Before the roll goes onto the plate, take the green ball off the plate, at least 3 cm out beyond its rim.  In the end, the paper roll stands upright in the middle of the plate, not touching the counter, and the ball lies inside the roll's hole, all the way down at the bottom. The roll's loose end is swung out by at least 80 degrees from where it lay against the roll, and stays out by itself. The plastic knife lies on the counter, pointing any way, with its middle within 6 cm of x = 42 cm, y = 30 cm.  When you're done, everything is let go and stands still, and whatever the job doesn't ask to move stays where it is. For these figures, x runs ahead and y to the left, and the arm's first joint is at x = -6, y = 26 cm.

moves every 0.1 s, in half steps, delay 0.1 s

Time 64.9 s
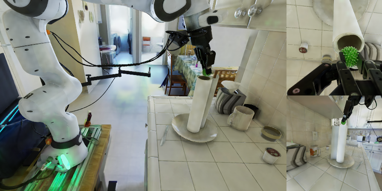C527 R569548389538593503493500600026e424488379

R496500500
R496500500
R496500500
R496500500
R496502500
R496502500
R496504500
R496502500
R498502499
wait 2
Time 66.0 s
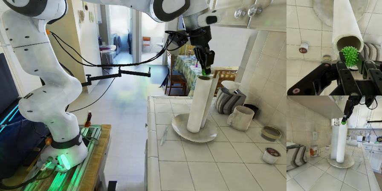C527 R568548389538593503493500600026e424488379

hold
R502504501
R502510501
R501514503
R501518503
R501514503
R502508501
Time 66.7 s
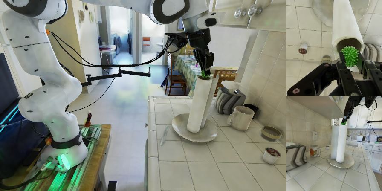C527 R568550389538593503493500600026e423488379

hold
hold
R502500501500500500530
R502500501500500500530
R502500501500500500530
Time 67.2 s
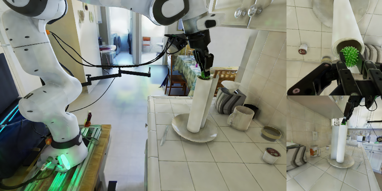C527 R568550389538593503492500600030e423488379

R502500501500500500521
R502500501500500500513
hold
hold
hold
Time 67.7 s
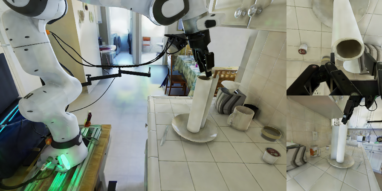C527 R568550389538593503493500600055e423488379

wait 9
R489476499
R477450497
R463426497
R451412495
R454432494
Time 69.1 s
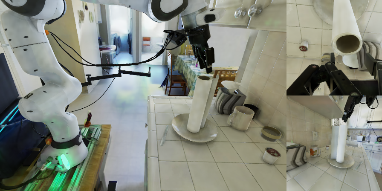C527 R567545389540592502493501600055e422488380

R463458497502498505500
R475482501504498506500
R484496501505498507500
R486500502505498507500
R486500502505498507500
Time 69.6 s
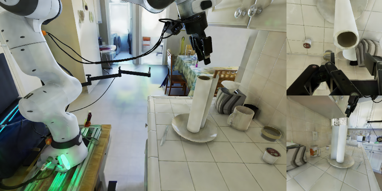C527 R564538388540592501493502600055e417488380

R489498504504498506500
R494496504
R498496504
hold
hold
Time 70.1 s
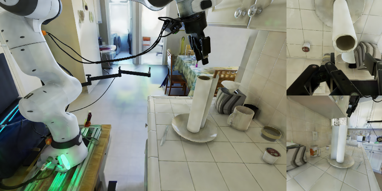C527 R562538388537593503493500600055e417488380

hold
hold
hold
hold
hold
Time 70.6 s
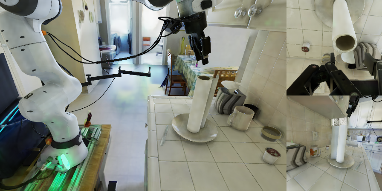C527 R562538388537593503493500600055e418488380

hold
hold
hold
hold
hold
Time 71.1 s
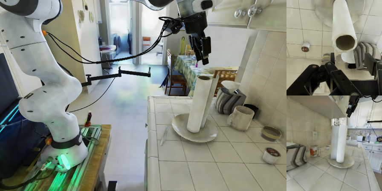C527 R562538388537593503493500600055e418488380

hold
hold
hold
hold
hold
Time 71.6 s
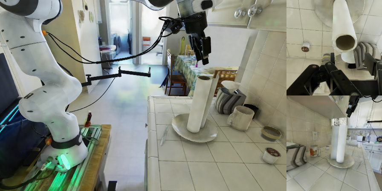C527 R562538388537593503493500600055e418488380

done
